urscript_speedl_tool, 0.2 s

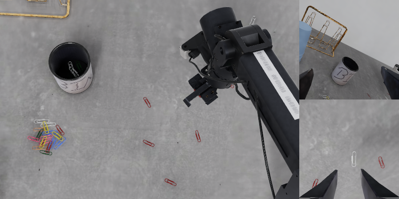R 183 802 250, -1 100 2, 79 0 62, 30. L -257 647 66, 25 10 96, 81 -56 -15, 88. Camera 868, 6 96 27, 100 -6 0

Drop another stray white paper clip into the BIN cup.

speedl(in_tool([-0.021, 0.018, 0.137, -0.01, -0.12, 0.03]), a=5) # right
rq_move(164) # right
speedl(in_tool([0.000, 0.000, 0.000, 0.00, 0.00, 0.00]), a=5) # left
rq_move(0) # left
